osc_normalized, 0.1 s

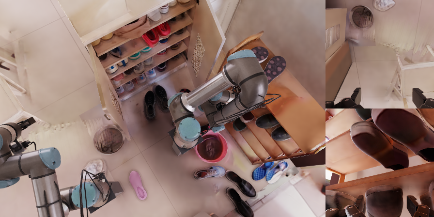R -29 -758 619, -40 -75 -52, 88 -47 0, 75. L 379 356 986, 47 -1 -88, 2 100 0, 87. Camera -148 -45 1979, 25 -16 -95, -53 -85 0

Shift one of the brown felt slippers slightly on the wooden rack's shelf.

[-0.007, -0.032, -0.012, 0.002, 0.017, -0.024, -0.99, 0.000, 0.000, 0.000, 0.000, 0.000, 0.000, -0.99]
